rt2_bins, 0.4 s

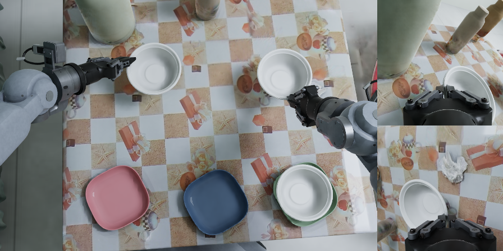R 448 -261 96, 47 20 -86, -87 -4 -49, 6. L 582 118 91, 46 -65 -60, -43 -76 49, 7. Camera 156 7 1062, 24 -2 -97, -7 -100 0

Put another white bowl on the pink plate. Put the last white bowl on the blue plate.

0 88 152 131 129 127 145 255 85 144 131 129 130 129 255
